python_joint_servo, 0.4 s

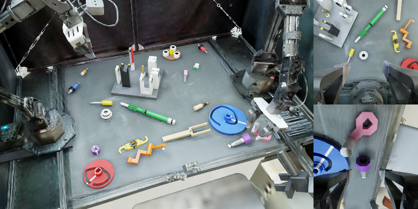R joints 66 -5 42 -23 45 -101, -260 -287 65, -4 31 -95, -100 -5 3, 51. L joints 5 -32 7 -1 92 4, 19 236 354, 0 -39 -92, -100 0 0, 51. Camera -712 228 864, 64 -19 -74, -29 -96 0
right.servo_j([1.154, -0.084, 0.727, -0.393, 0.791, -1.756])
right.gripper.move(0.051)
left.servo_j([0.087, -0.567, 0.124, -0.025, 1.614, 0.070])
left.gripper.move(0.051)

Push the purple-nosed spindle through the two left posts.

right.servo_j([1.165, -0.069, 0.756, -0.412, 0.766, -1.736])
right.gripper.move(0.050)
left.gripper.move(0.050)
